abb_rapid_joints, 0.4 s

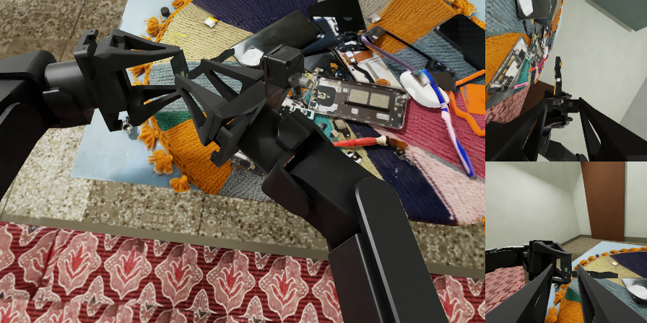R joints -23 5 12 -58 -21 44 -5, 541 -23 161, 65 75 10, 74 -61 -27, 37. L joints 37 1 -4 39 98 10 -74, 558 6 146, 22 -98 -2, 42 7 91, 48. Camera 331 -86 452, 35 2 -94, 3 -100 -1
T_ROB_R: MoveAbsJ [-22.9,4.7,12.0,-57.7,-20.7,43.9,-5.4], vmax, fine, tool0;
T_ROB_R: g_MoveTo 37.0;
T_ROB_L: MoveAbsJ [37.2,1.1,-4.5,38.5,97.7,9.8,-73.6], vmax, fine, tool0;
T_ROB_L: g_MoveTo 48.0;

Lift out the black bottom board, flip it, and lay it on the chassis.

T_ROB_R: MoveAbsJ [-24.8,3.5,12.6,-55.1,-19.3,43.1,-6.1], vmax, fine, tool0;
T_ROB_R: g_MoveTo 38.0;
T_ROB_L: g_MoveTo 44.6;
